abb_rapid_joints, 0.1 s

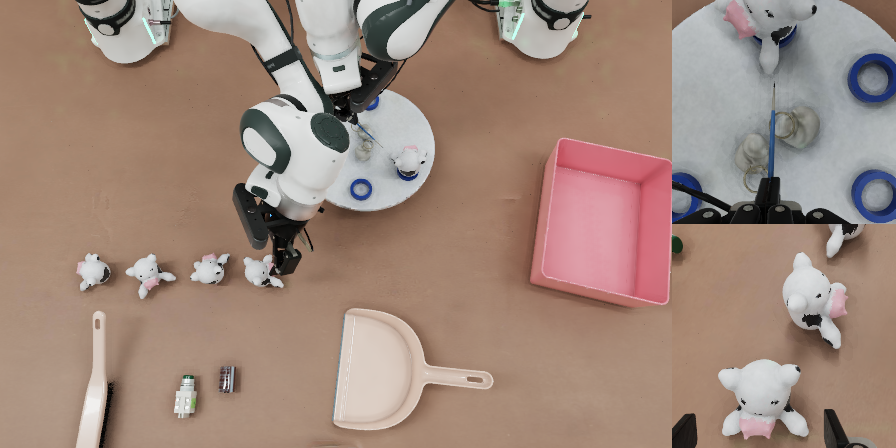R joints 64 49 -29 -84 -11 125 117, 600 -133 97, 31 -41 -86, -90 -42 -12, 84. L joints -46 19 -16 -114 19 125 -126, 317 43 153, 11 16 -98, 80 -60 -1, 3. Camera 871 32 1047, -34 -2 -94, 0 100 -2
T_ROB_R: MoveAbsJ [64.0,49.1,-28.6,-83.5,-10.7,125.2,117.1], vmax, fine, tool0;
T_ROB_R: g_MoveTo 83.7;
T_ROB_L: MoveAbsJ [-46.4,19.2,-16.0,-114.1,19.1,125.0,-126.1], vmax, fine, tool0;
T_ROB_L: g_MoveTo 3.4;

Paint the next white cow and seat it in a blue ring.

T_ROB_R: MoveAbsJ [64.0,49.0,-28.6,-83.4,-10.5,125.1,116.8], vmax, fine, tool0;
T_ROB_R: g_MoveTo 84.2;
T_ROB_L: MoveAbsJ [-47.0,18.5,-14.7,-113.9,21.7,123.3,-127.3], vmax, fine, tool0;
T_ROB_L: g_MoveTo 0.0;
